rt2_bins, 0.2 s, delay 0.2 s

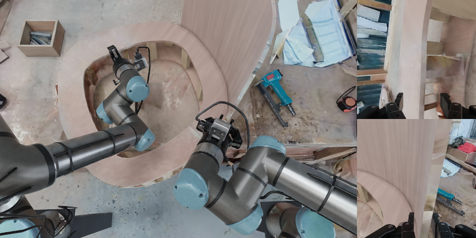R 319 -186 318, 70 -44 -57, -49 -87 6, 29. L 669 214 169, 77 42 -48, -42 -24 -87, 61. Camera 80 -16 999, 34 -3 -94, -3 -100 2

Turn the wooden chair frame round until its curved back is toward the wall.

0 126 130 126 131 124 121 149 128 128 128 128 128 128 76
